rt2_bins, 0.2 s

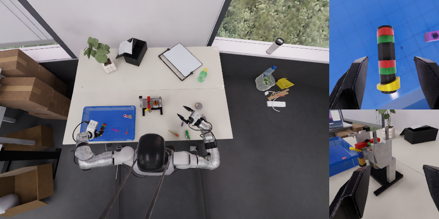R 283 -153 194, 60 80 -7, 80 -60 -2, 59. L 172 394 62, 43 -16 -89, -36 -93 -1, 52. Camera 19 -43 1053, 30 0 -95, 3 -100 1

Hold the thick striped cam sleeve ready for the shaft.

0 128 128 128 128 128 128 72 128 128 128 128 128 127 93
